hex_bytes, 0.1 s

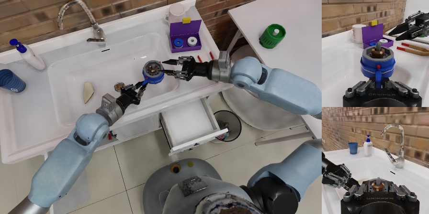R 10 622 360, -92 30 25, 26 -1 97, 36. L -66 701 328, 52 43 74, 82 0 -57, 14. Camera 1339, 0 95 30, 100 0 0

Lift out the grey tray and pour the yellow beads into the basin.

7DA7E98B180B7FB7FFA89800800800800800800FFF
